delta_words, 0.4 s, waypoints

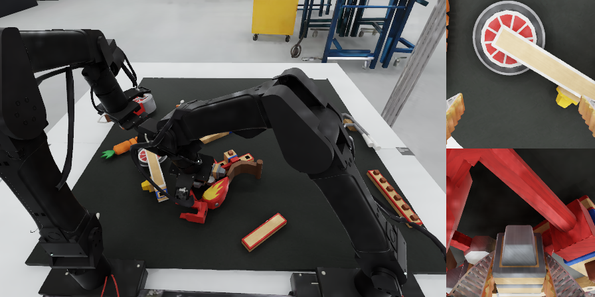R -73 498 459, 13 90 41, -96 1 29, 31. L -257 394 538, 12 98 17, 80 0 -60, 89. Camera 566, -1 66 76, 100 1 0

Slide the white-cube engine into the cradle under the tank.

R down 3 tipaway 0 open 12 L right 0 close 1
